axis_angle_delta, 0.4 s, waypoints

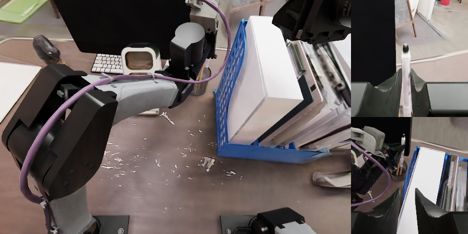R 318 -173 405, 93 17 -34, 18 -98 0, 20. L 512 -110 236, 91 -41 10, -42 -90 10, 11. Camera 55 -1 557, 48 0 -88, 0 -100 0

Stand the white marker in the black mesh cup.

right position: 0.0 0.0 0.0; rotation: 0.12 -0.80 -0.59 0.2; gripper: 2.1
left position: -1.0 0.0 -7.5; rotation: 0.56 0.83 0.02 1.8; gripper: 0.0
